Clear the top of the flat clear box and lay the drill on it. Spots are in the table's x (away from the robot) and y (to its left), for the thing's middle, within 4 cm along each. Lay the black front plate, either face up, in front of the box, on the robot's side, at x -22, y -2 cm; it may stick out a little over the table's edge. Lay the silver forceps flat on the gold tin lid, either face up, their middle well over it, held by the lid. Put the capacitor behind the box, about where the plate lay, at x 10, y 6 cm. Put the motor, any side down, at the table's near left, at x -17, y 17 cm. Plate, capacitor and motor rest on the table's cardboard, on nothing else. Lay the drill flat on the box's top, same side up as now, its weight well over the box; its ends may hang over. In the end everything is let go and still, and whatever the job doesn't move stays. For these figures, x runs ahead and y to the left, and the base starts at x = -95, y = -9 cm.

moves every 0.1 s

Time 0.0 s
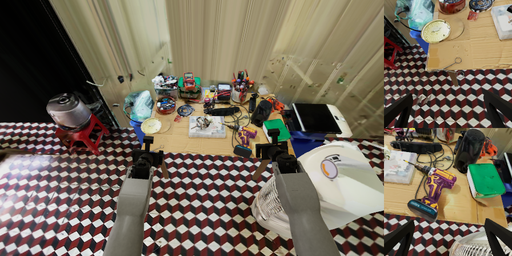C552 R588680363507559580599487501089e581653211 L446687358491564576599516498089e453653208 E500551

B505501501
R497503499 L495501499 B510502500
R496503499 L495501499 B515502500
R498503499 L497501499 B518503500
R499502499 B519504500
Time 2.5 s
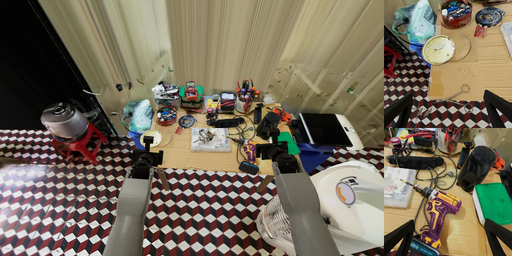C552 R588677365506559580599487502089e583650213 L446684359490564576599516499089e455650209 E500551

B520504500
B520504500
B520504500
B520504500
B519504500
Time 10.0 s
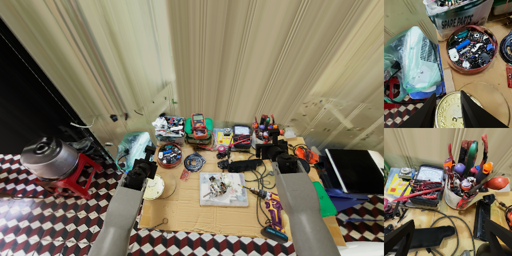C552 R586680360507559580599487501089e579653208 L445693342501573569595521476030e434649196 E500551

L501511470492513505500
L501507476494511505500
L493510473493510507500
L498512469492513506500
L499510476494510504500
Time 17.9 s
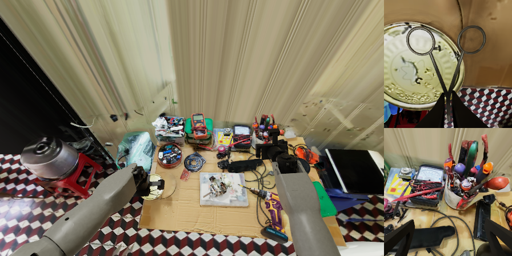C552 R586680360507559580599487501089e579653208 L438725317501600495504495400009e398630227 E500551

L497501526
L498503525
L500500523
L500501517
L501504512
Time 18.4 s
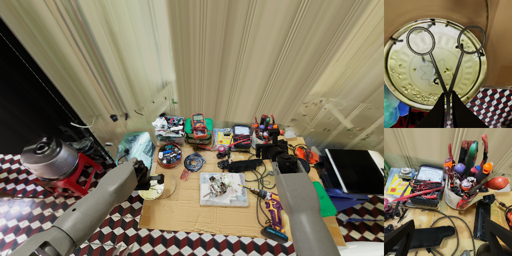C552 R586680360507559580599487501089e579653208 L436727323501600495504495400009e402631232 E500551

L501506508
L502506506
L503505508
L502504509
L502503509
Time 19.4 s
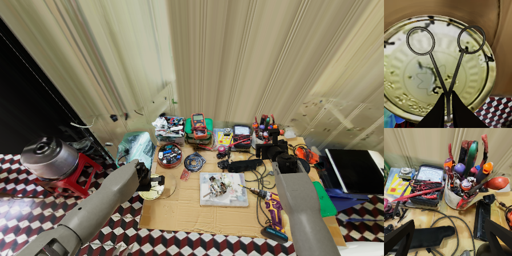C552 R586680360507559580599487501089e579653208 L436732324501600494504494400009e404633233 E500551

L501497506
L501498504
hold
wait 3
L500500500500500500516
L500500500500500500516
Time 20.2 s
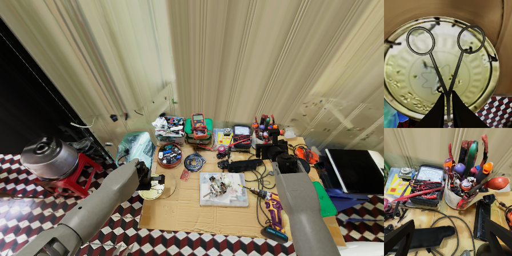C552 R586680360507559580599487501089e579653208 L436732325501600495504495400015e405632233 E500551

L500500500500500501514
hold
hold
hold
L501501499
R495503495500496497500 L501486500
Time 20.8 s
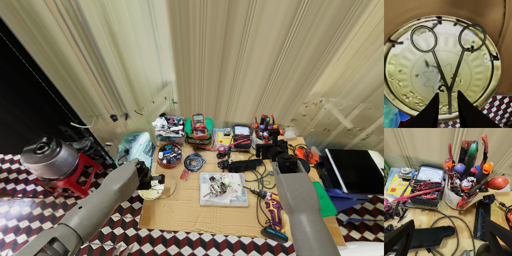C552 R586680360507559580599487501089e579653208 L436731325500600495503495400023e405632234 E500551

R490505490500492494500 L500471502
R490505490500493495500 L500474503
R496506487500494494500 L495476509505500501500
R494505487501492493500 L496472515508499501500
R490505485501489492500 L500466516510499500500
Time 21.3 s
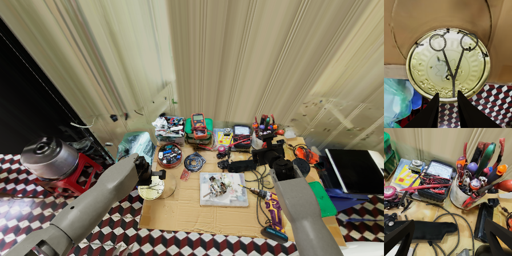C552 R580681355501558581596478515089e586652203 L439718328501600501503501400023e400630233 E500551

R493506488500493495500 L500478511506500500500
R495507488500494494500 L500479512506500501500
R491505488500491493500 L501475515508499501500
R487505485500489492500 L502469518511499501500
R496503490501493494500 L502478513507500500500
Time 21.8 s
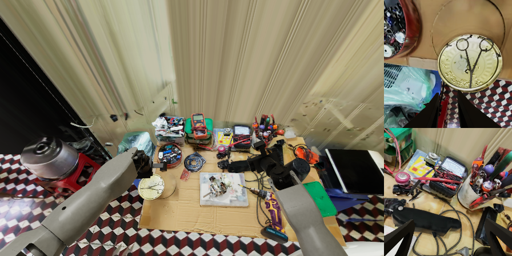C552 R575684349496558581590468528089e595649198 L442706336501599516503515401023e397627232 E500551

R495506488501493494500 L499479513507500501500
R488507485500490492500 L501475516508500501500
R487507484500489492500 L500475515508500501500
R487508482500488491500 L500484510505500501500
R485509479501486489500 L496494504
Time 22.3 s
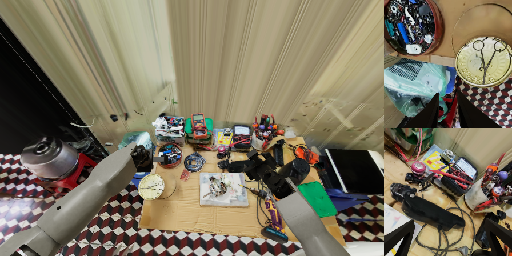C552 R569687343490558581581458541089e603647195 L444697341501597525503525403023e395626232 E500551

R485508478501484487500 L496499501
R483511476501483487500 L496500500
R484510477501484488500 L496500500
R484509478501484488500 L496500500
R483509478501484488500 L497500500
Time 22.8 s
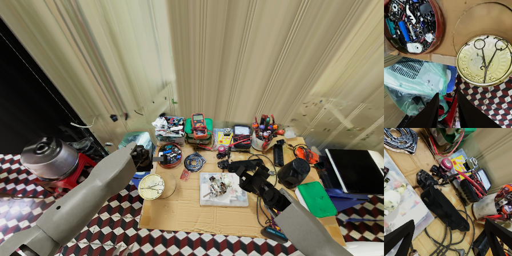C552 R558692330479560577554441560089e617641193 L443697342500597525503525403023e395626232 E500551

R483508478501484487500 L498500500
R484508479501484487500
R483506481501484488500
R484505483502484488500
R484506482502484488500
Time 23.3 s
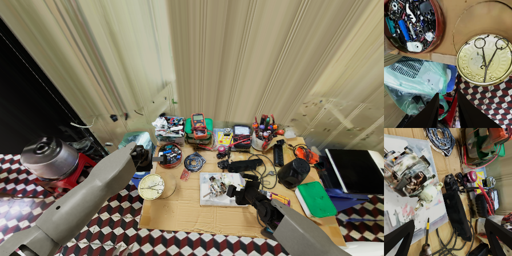C552 R548697318472565571521432570089e627636196 L443697342500597525503525403023e395626232 E500551

R484507483501484488500
R485507486501484488500
R486506490502484488500
R488505493503485488500
R489507496502486489500
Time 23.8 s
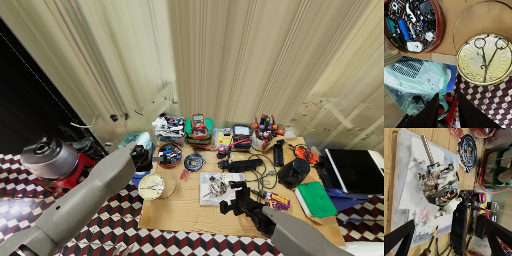C552 R540702310467570564487430570089e632633203 L442697342500597525503525403023e395626232 E500551

R489508498501488491500
R491507501501491493500
R495505502501494496500
R496505503501495497500
R497506503501496497500
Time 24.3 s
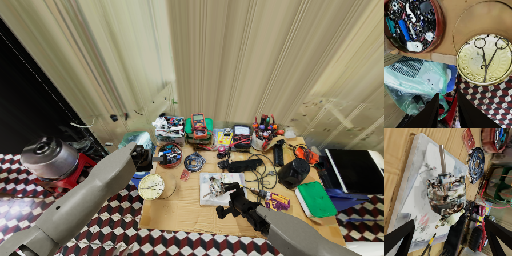C552 R536705310465572560471431566089e632633208 L442697342500597525503525403023e395626232 E500551

R496507504500496496500
R496505505500496496500
R496505505501496497500
R495504505501495497500
R496504503500497498500
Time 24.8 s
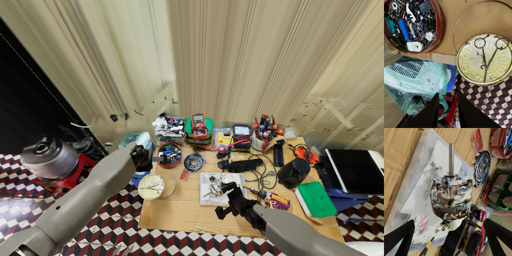C552 R535709311466574558462433564089e631633211 L442697342500597525503525403023e395626232 E500551

R498501502
R499499501
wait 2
R495508510
R490515519500501500500
R491512518
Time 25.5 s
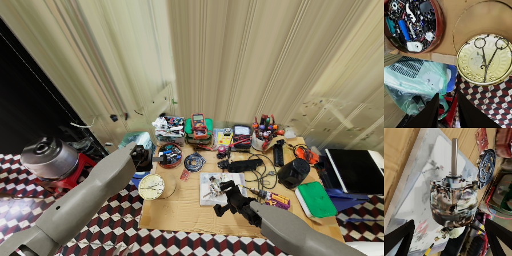C552 R535712314467575557462434565089e628635213 L442697342500597525503525403023e395626232 E500551

R489508515
R490509512
R494513511
R496508507
R494504507
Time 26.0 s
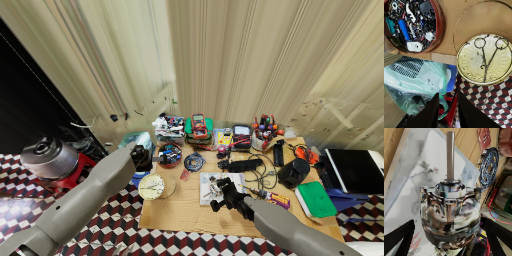C552 R532717319467575557463434565089e623638217 L442697342500597525503525403023e395626232 E500551

R494504506
R495506506
R496505505
R496505505
R496505505
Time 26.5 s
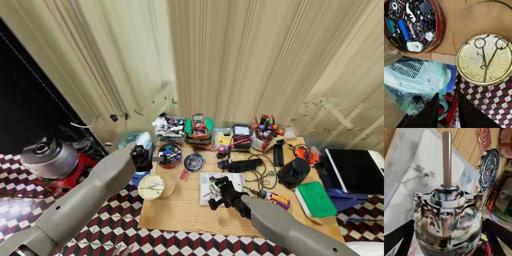C552 R530720322467575558463434565089e620639219 L442697342500597525503525403023e395626232 E500551

R496505505
R497502503
R498500502
R498499501
hold
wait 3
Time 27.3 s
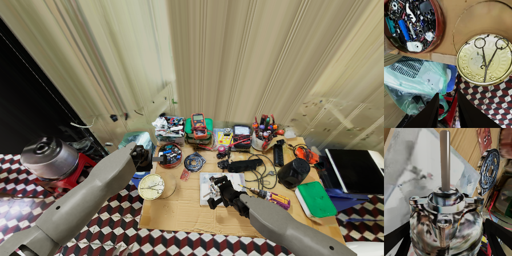C552 R529720323467575558463433565089e618640219 L442697342500597525503525403023e395626232 E500551

hold
hold
hold
R500501500500501500460
R500501500500501500460
R500499501501501501460
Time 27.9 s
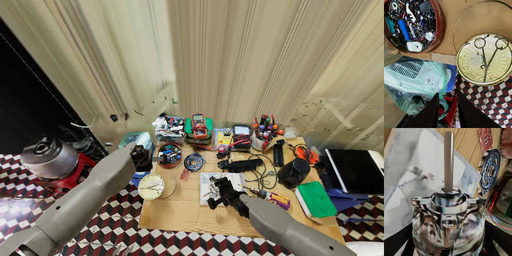C552 R529721322467575558462434565077e618640219 L442697342500597525503525403023e395626232 E500551

R499500500500500501460
R499500499500500500460
R498487499
R498473499
R485469495497500499490
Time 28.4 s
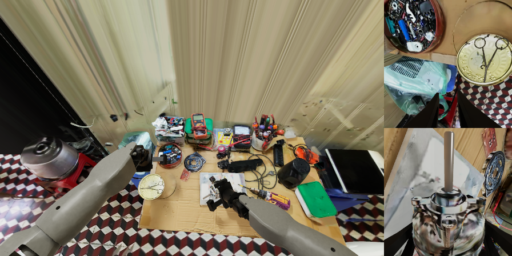C552 R529720318469579553461438568077e619640219 L442697342500597525503525403023e395626232 E500551

R470466496497500499490
R477471508
R466472512502500502490
R462476509500501500490
R461482503497502498490
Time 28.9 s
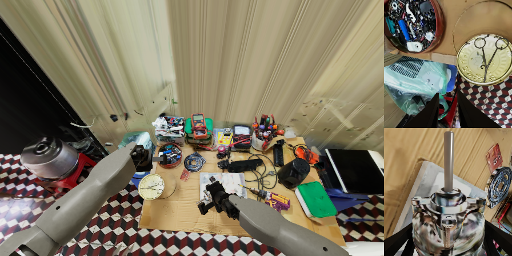C552 R519717312476586544459450576077e614642222 L442697342500597525503525403023e395626232 E500551

R456483500497501499490
R455483501496501499490
R459483504497502498490
R459482505497502498490
R458482504497501498490
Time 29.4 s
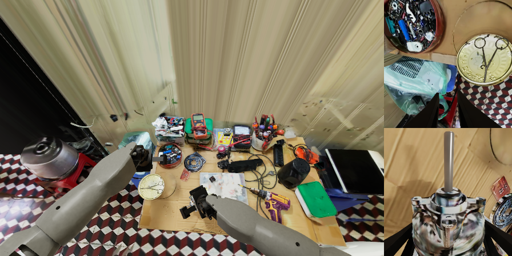C552 R503718304483594531457465583077e600646228 L442697342500597525503525403023e395626232 E500551

R458483502497501499490
R457484501496501499490
R457486500495502498490
R458486500496502498490
R457485501496501499490
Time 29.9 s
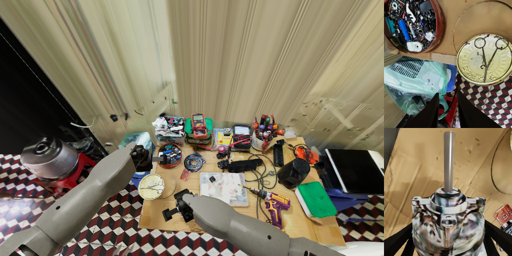C552 R488718299491598520457478587077e585648234 L442697342500597525503525403023e395626232 E500551

R456486499495501499490e455502508
R462487500496501498490e459502505
R468495501498501500490
R475502499498501501490
R485505502
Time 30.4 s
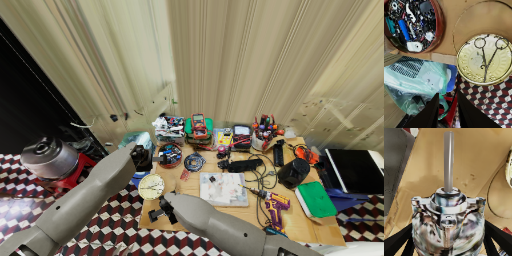C552 R475720296495599511457488590077e570649235 L442697342500597525503525403023e395626232 E500551

R491504505
R492502506e489502493
R492500506e489502493
R491498505
R490497503
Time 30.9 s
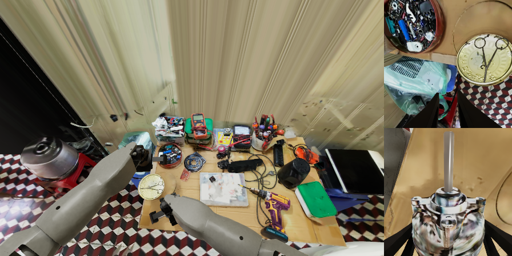C552 R475726295497599511458488590077e566650232 L442697342500597525503525403023e395626232 E500551

R491496506
R492497507
R493499506
R495499505
R496498505
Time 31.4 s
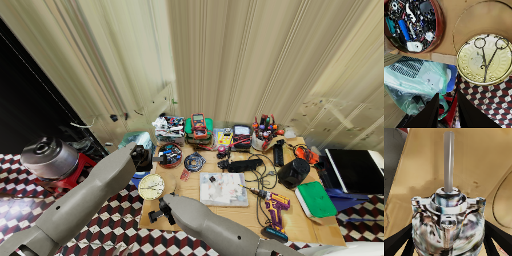C552 R473726296496599512458487590077e565650232 L442697342500597525503525403023e395626232 E500551

R497498504
R498498504
R497498504
R498498503
R498498503
R499498502
R499498502
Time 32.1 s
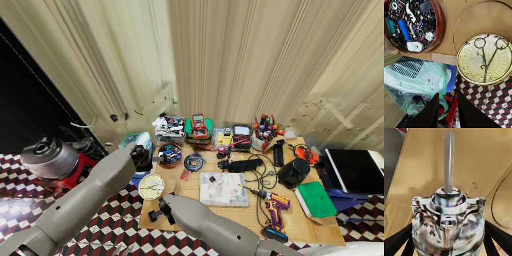C552 R473727296495599512458487590077e564650232 L442697342500597525503525403023e395626232 E500551

R499498502
R499498501
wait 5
R499499501500500500514
R499499501499500500514
R500499501500500500513
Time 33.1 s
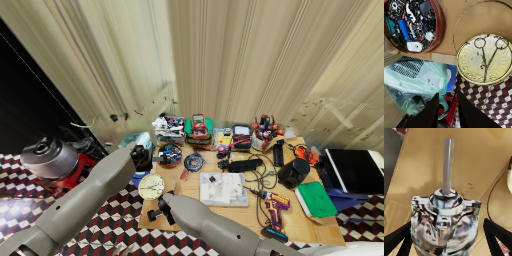C552 R472725297494599513458486590088e564650232 L442697342500597525503525403023e395626232 E500551

R502503499
R505506497
R505506498
R504505498
R504489496
R503473494
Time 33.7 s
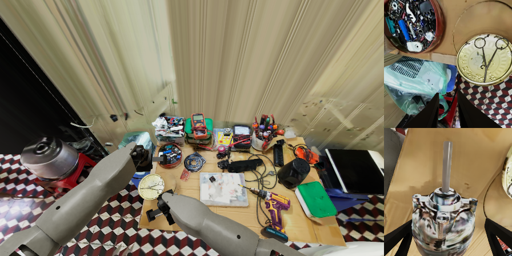C552 R471722297493599513458485590090e565649233 L442697342500597525503525403023e395626232 E500551

R501475495
R510478497499499500500
R520477493498498499500
R521480493498498499500e519502495
R527491495498497498500e522502492
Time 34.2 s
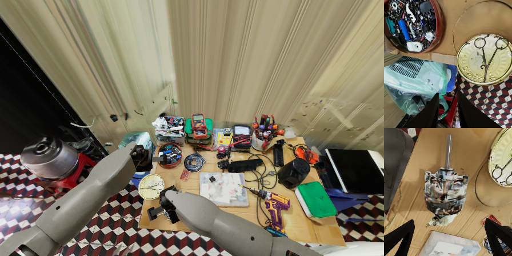C552 R476709298493599515456484588090e574649234 L442697342500597525503525403023e395626232 E500551

R535499494498495498500
R536500489497494499500
R543503490497494498500 L510503502499499500539
R544503490497494497500 L520506504498499499539
R544501491497494497500 L527506507498499499526
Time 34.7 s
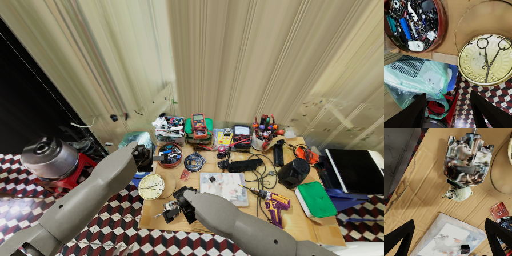C552 R490707296493599513447485584090e586648232 L443697343498597526504526403055e396626233 E500551

R530501494497496498500 L525505504498500498507
R530502494497496499500 L528506505497500499500
R533501492497495499500 L532509506496499500500
R539500491497494498500 L536510510496499500500
R533502493498496498500e530490501 L534504509
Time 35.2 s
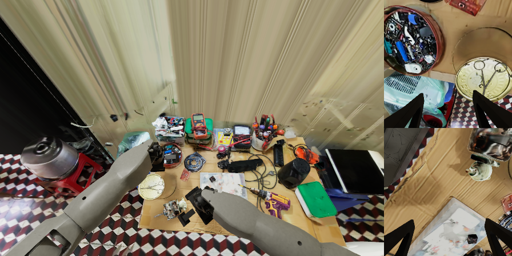C552 R506706294493599510439487578090e601645230 L457702345499598519506519402061e407631241 E500551

R534503494498497498500e530489501 L534505507497500498500
R536500495498495498500 L534508507497499499500
R539497495498494498500 L537510509496498500500
R531500496498496498500 L531506507
R532501495498496498500 L535505506497500498500
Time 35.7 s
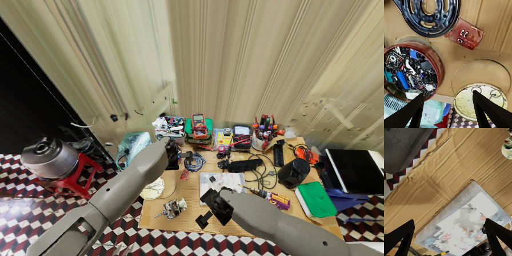C552 R522706293495599509433490574090e615639229 L473706348500599514507514401061e419635248 E500551

R535500494498495499500 L534508507497500499500
R539498493498494499500 L536510509496499500500e538508515
R533501494498497498500 L530506507497499499500e532508510
R534503493497497497500 L537508504496500498500
R535501492497495498500 L536512504495499498500
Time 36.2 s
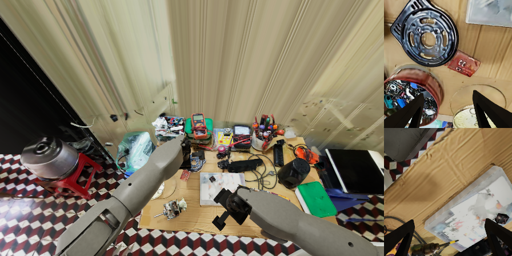C552 R536704292495600507427491568090e627633227 L486711350500600509508509401061e432637253 E500551

R538499492497494498500 L535514508495498499500
R533500494498496498500 L527509507497499499500
R535501494498496498500 L525513504497500499500
R536500492498495498500 L520520503497500499500
R541499491497494498500 L517527503496499500500
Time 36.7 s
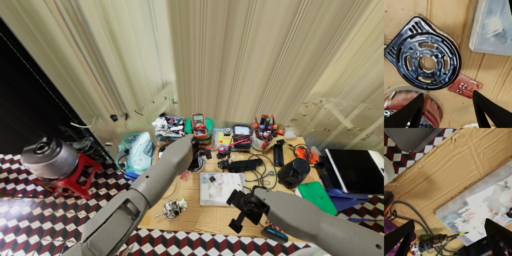C552 R548703291494600506421492561090e637626225 L495718352500600503510503401061e444637259 E500551

R532500493498497498500 L513518501
R533500495498497498500 L512505501e516502501
R535500492498495498500 L508498502e508502498
R540499491497494498500 L504499501
R533500493498496497500 L503500499
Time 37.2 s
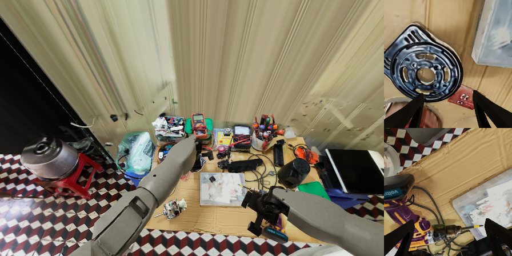C552 R565702289496600505416494554090e648616222 L497723353499600501511501401061e451638260 E500551

R534500495498497497500 L503500499
R535500494498495498500
R541499493498494498500
R534500493497497498500
R534503494497496497500
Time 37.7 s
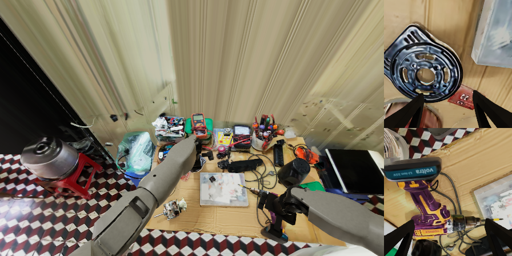C552 R580701289497600503412496547090e657606220 L498723353499600501511501401061e451638260 E500551

R534506494498494498500
R534507494498493498500
R533506494498495497500
R525511494498496497500
R514514495498497498500
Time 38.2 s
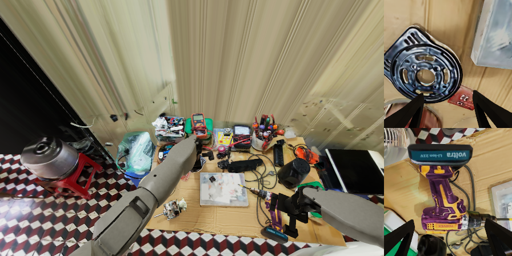C552 R592703289498600503407498538090e661600218 L498723353499600501511501401061e451638260 E500551

R510516494498498498500
R506514495498498499500
R505511495
R505509496
R505509496499499499500 Le504503496
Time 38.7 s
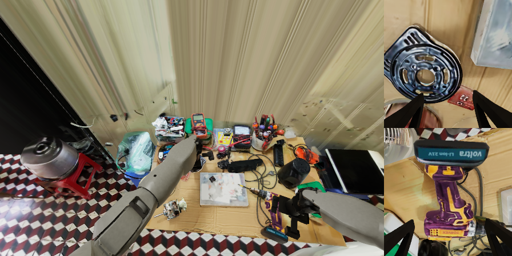C552 R595708289499600502406498535090e660601218 L498723353499600500511501401061e451638260 E500551

R505510495 Le504503496
R504510494498498499500 L501502499
R503507495
R502504496
R501502497
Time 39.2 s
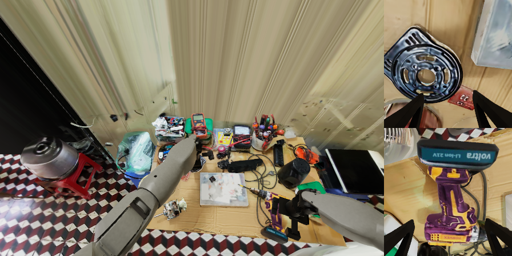C552 R595710288499600501406499533090e660601218 L498723353500600500511501401061e452638259 E500551

R502502497
R502501498
hold
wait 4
L500508501
L500514501
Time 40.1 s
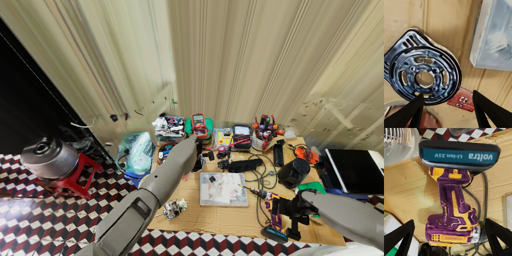C552 R596710288500600501406499533090e660601218 L499724353500600500510500401061e453638259 E500551

L501516501
L501509501
L500506502
L499506503
L499507503
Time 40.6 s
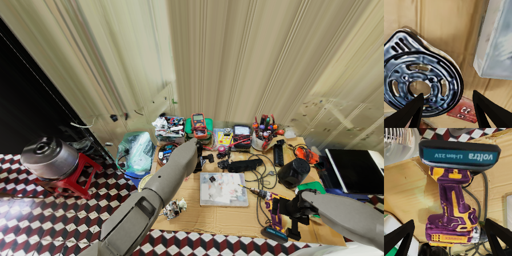C552 R596710288500600501406499533090e660601218 L498730352499600500510500400061e456638260 E500551

L500506502
L501506502
L501506503
L500504503
L500501502
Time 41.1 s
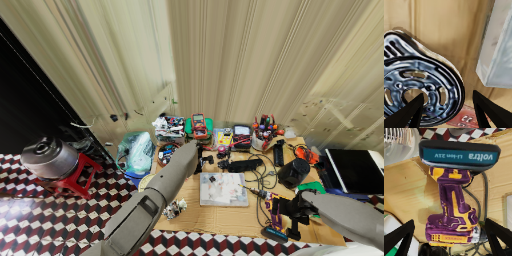C552 R596710288500600501406499533090e660601218 L499733352499600500510500400061e458638260 E500551

L500499502
L499499503
L499499503
L499499503
L500499502
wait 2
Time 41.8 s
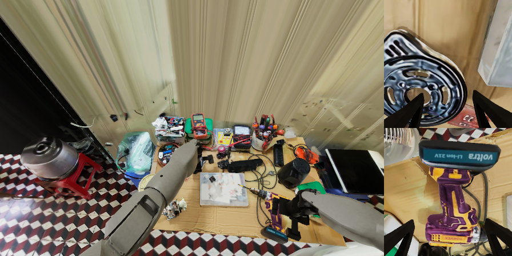C552 R596710288500600501406499533090e660601218 L499733353499600500510500401061e458638261 E500551

hold
hold
L500500500500500500460
L500500500500500500460
L500500500500500500466
L500500500500500500472
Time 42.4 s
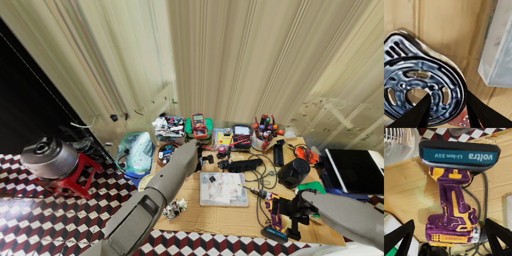C552 R596710288500600501406499533090e660601218 L499733353499600500510500401043e458638261 E500551

L499500500500500500473
L499500500500500500473
L500488500
L499475500
L501466498
L496465498
